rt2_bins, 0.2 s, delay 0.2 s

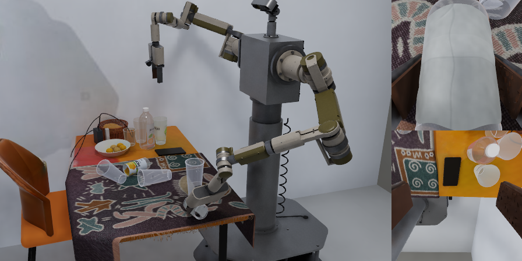R 426 -376 400, -3 -1 -100, 0 -100 1, 84. L 466 307 31, 12 -62 -77, -98 -19 0, 62. Camera 990 1738 912, -32 -88 -34, -94 34 0

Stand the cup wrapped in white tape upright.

0 128 128 128 128 128 128 0 133 127 145 129 165 166 81
